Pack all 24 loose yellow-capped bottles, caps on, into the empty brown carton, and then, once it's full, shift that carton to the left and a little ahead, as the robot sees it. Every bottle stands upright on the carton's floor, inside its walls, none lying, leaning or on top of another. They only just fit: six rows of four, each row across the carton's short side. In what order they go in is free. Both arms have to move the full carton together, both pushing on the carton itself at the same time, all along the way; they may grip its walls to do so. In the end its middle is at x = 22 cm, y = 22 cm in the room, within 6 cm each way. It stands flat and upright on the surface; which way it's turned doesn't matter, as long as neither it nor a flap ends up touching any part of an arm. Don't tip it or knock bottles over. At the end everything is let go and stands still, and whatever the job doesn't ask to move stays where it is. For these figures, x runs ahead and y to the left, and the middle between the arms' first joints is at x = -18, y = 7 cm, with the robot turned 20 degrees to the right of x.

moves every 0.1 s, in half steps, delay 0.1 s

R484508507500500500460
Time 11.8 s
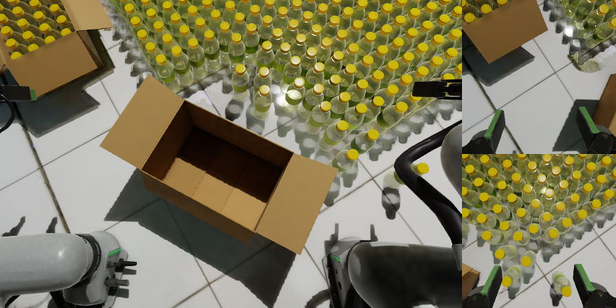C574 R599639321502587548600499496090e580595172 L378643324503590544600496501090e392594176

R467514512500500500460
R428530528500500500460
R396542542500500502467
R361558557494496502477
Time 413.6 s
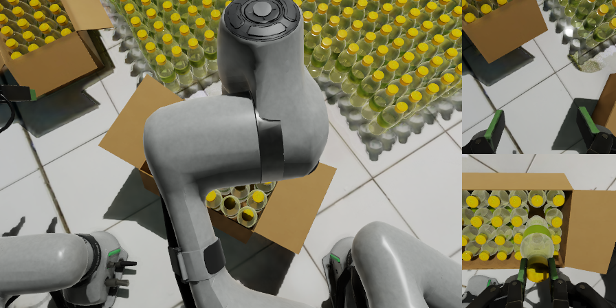C574 R505646293501600498589498455030e533606184 L378643324503590544600496501090e392594176

R499496488504506500490
R499488490506506500490
R496486492506506500490
R498486492504506500490
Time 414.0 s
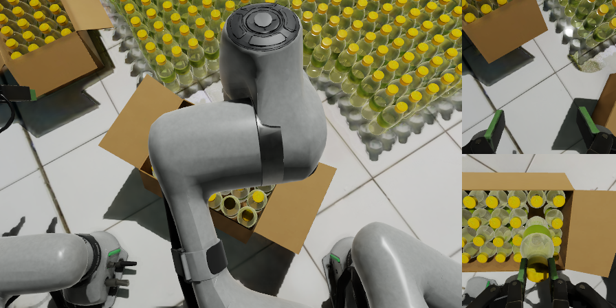C574 R505647293501600498589498455030e534606184 L378643324503590544600496501090e392594176

R498486492504506500490
R498486492504506500490
R498486492504506500490
R498484492504506500490
R498484492504506500490
R498484492504506500490
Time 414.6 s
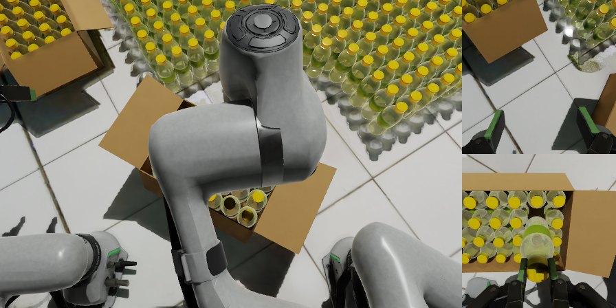C574 R505647293501600498589499455030e534606183 L378643324503590544600496501090e392594176

R498486492504506500490
R498486492504506500490
R500486492
R500486494
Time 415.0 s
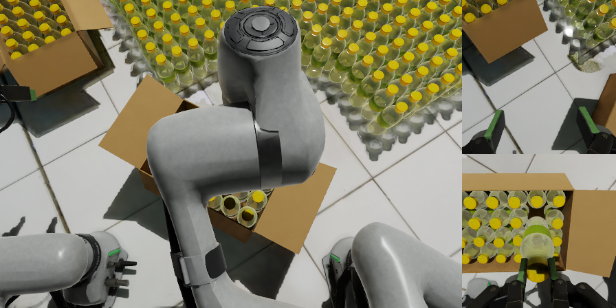C574 R505647293501600499589498454030e534607183 L378643324503590544600496501090e392594176

R500486494
R500486494
R500486494
R500486494
R500488494
R500490494
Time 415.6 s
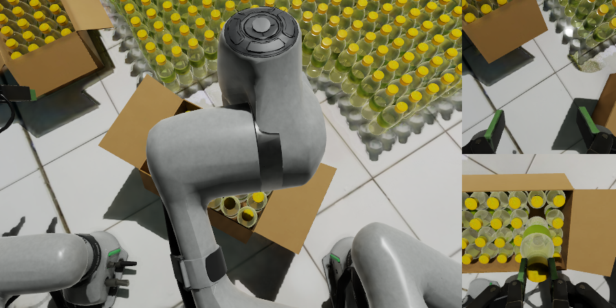C574 R505646293501600500588499453030e534607182 L378643324503590544600496501090e392594176

R502494496
R502498498
R504500498
R504500498
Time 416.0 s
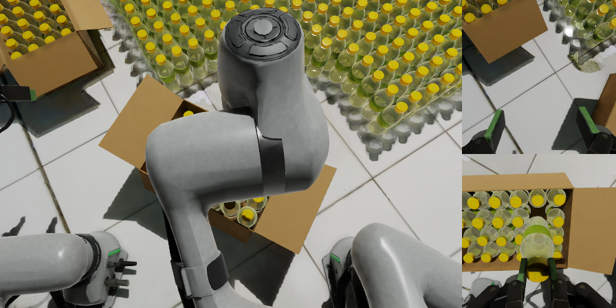C574 R504645292500600501588500452030e535607182 L378643324503590544600496501090e392594176

R504500498
R504518500
R506534500
R504564500
R500590502
R500606504
R502612504
